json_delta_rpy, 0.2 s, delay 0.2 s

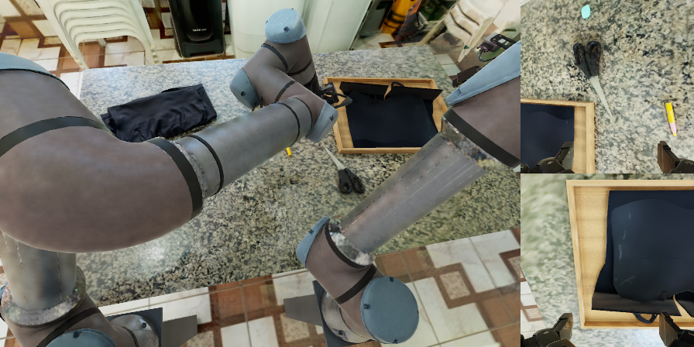R 578 -806 194, 42 -4 -91, 10 99 1, 88. L 514 -273 178, -2 -43 -90, 11 90 -43, 88. Camera 51 4 777, 44 -13 -89, -16 -98 7

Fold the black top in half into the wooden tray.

{"right": {"position": {"x": -0.2, "y": -0.6, "z": 0.9}}, "left": {"position": {"x": 0.4, "y": 2.3, "z": 0.6}}}
